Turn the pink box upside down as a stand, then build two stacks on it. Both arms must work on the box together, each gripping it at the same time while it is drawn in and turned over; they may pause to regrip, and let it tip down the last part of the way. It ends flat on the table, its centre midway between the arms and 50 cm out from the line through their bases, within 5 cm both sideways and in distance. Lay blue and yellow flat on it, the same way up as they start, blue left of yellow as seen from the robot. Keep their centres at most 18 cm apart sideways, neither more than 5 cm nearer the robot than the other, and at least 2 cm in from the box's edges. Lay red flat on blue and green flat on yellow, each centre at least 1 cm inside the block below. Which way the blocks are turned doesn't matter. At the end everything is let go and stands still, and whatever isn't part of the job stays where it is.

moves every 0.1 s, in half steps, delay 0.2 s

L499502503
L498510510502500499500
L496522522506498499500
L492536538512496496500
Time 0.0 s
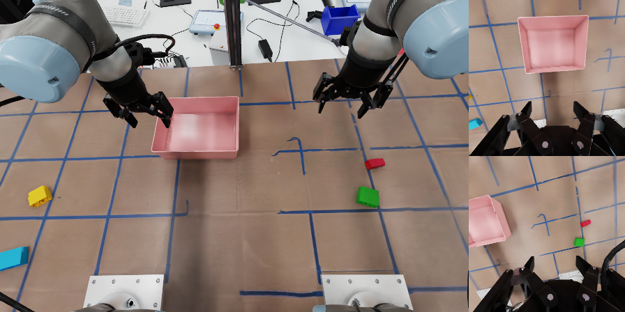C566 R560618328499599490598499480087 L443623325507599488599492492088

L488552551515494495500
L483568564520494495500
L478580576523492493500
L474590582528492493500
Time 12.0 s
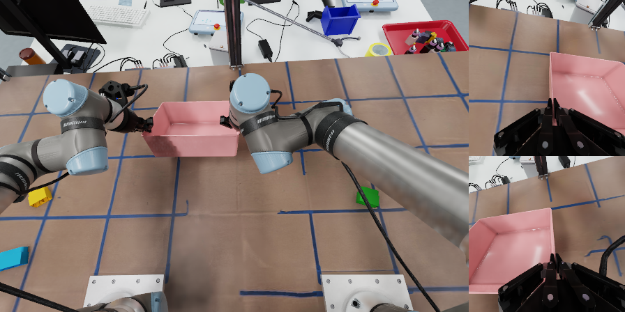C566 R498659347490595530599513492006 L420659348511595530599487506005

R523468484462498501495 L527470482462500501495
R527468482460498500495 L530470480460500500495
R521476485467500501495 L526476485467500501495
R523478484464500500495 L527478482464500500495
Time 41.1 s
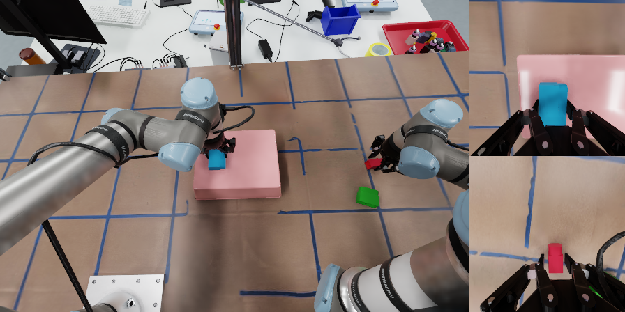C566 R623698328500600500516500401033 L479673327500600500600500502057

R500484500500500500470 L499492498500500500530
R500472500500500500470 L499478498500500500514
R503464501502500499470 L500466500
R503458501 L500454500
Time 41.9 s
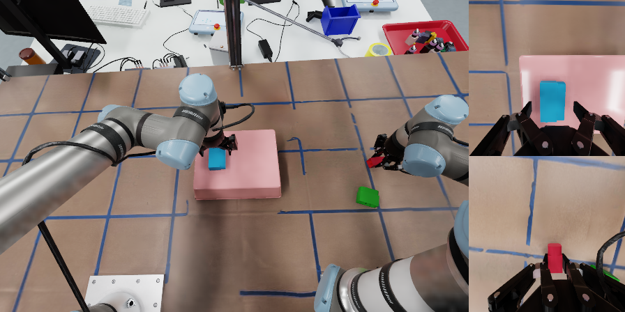C566 R623693328500600500516500401031 L478668327500600500600500502088

R503468501 L500464500
R503478501 L501476502
R503486501 L501484502
R503492501 L501490502
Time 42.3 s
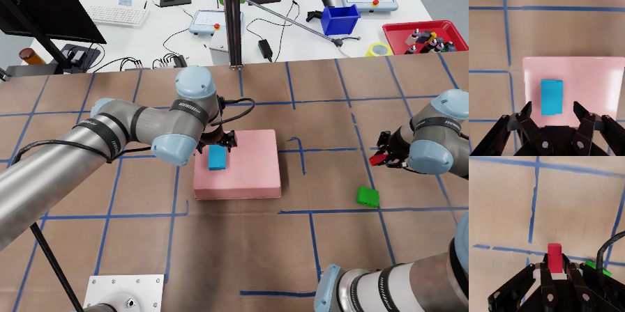C566 R623689328500600500516500401031 L478664327500600500600500502088

R503494501 L500492500
R503496501 L500494500
L500494500
hold
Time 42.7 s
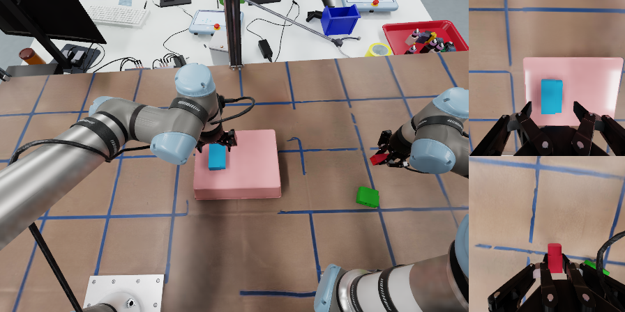C566 R623688328500600500516500401031 L478663327500600500600500502088

hold
hold
hold
hold
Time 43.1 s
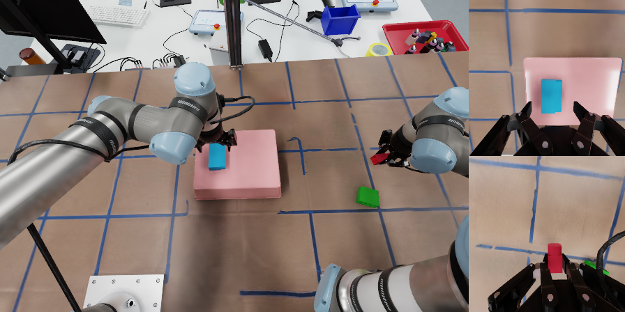C566 R623687328500600500516500401031 L478662327500600500600500502088

hold
L491504505
L465508520500498500500
L424516541500494500500
L373524564500488500500
L317534581500484500500
L262544591500478500500
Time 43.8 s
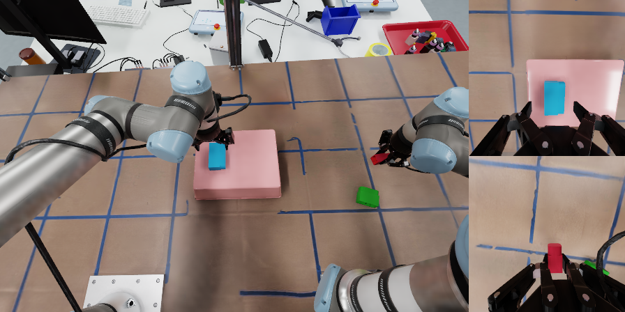C566 R623687328500600500516500401031 L473663330500600500600500503088

L299538572500482500500
L261542567498480501500
L222548557498476501500
L270540542498480501500
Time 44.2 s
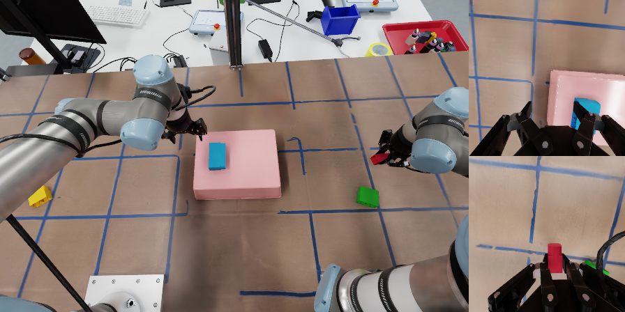C566 R623687328500600500516500401031 L448667340500600500599500511088

L224546530500476500500
L293536515500482500500
L242542500500478500500
L197548476499474498500
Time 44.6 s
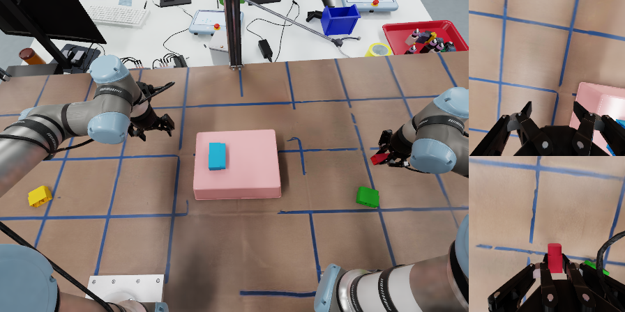C566 R623688328500600500516500401031 L418672346500600500598500520088

L247540473499480498500
L211546447499476498500
L288536453500482500500
L252542426500478500500
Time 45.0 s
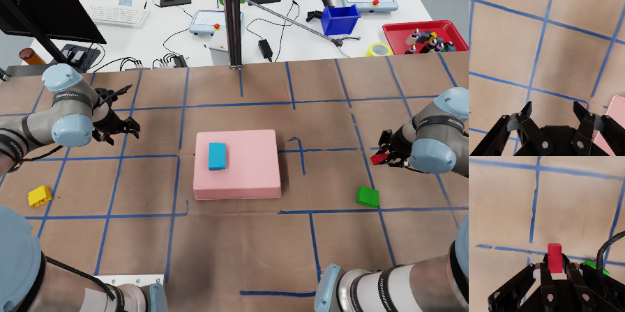C566 R623688328500600500516500401031 L386676344500600500596500529088

L228546395500474500500
L277538409500480500500
L261542381500478500500
L262542360500476500500
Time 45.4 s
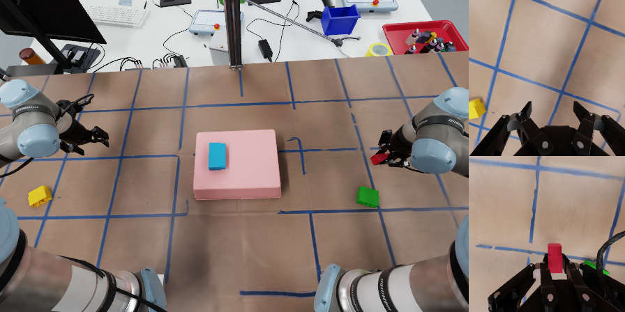C566 R623688328500600500516500401031 L355681335500600500593500538088

L315534383499482498500
L314536367499480498500
L330534362499480498500
L339534359500482500500
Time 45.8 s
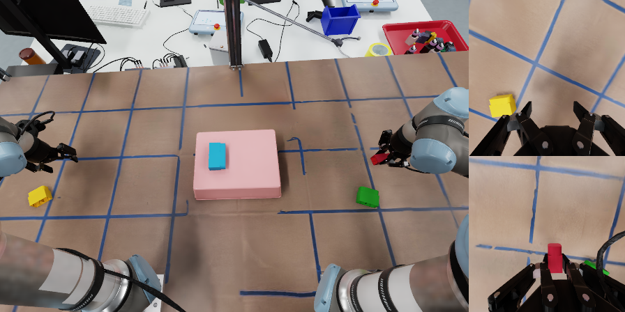C566 R623688328500600500516500401031 L330685321500600500589500546088

L362530368500484500500
L398524395500488500500
L434518428500492500500
L463512458
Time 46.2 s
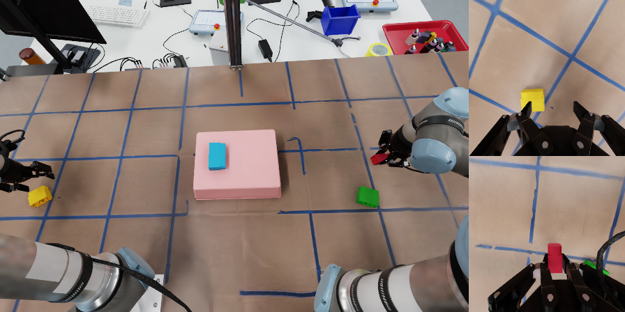C566 R623688328500600500516500401031 L311688305500600500585500552088

L482508478
L492506488
L496504493
L498504496
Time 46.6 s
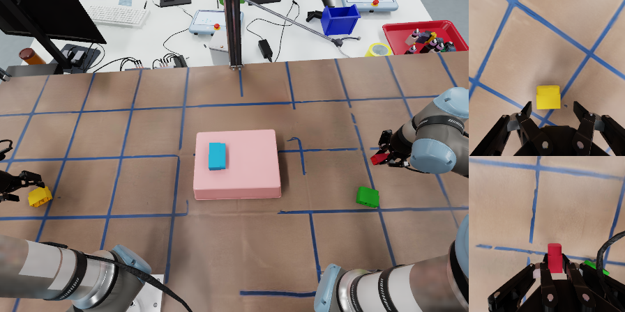C566 R623688328500600500516500401031 L307689300500600500584500554088

L501504497
hold
hold
hold
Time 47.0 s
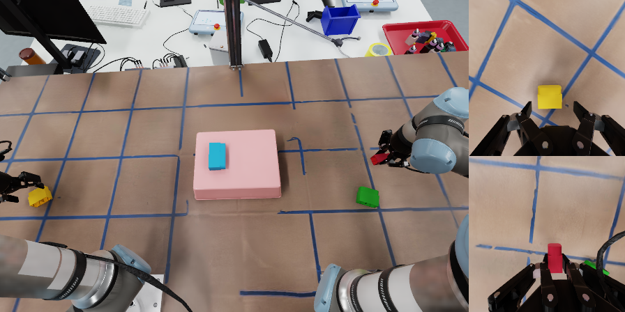C566 R623688328500600500516500401031 L306690300500600500584500554088

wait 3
R490498507500496500490
R462490526500486500490
R417478553498470501490
R360466582498450501490
R295452604498432501490
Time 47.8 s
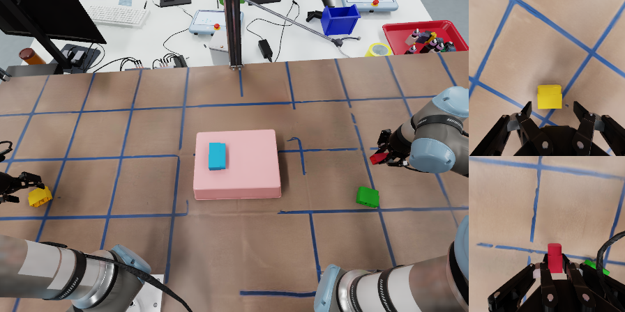C566 R621687330500600500519500402031 L307690300500600500584500554088

R323460585500442500490
R273450588500430500490
R220440581500418500490
R266450560500432500490
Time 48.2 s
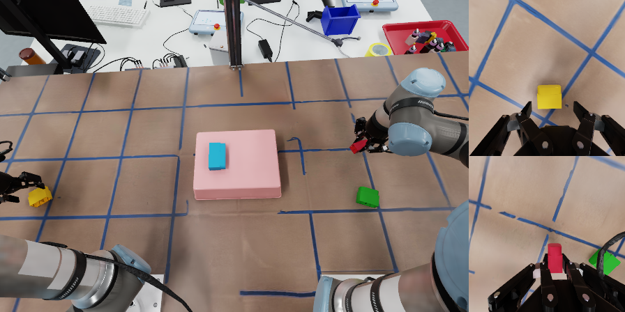C566 R599682341500600500543500410031 L307690300500600500584500554088

R210438548500418500490
R281454528500440500490
R224442512500426500490
R288456502500444500490
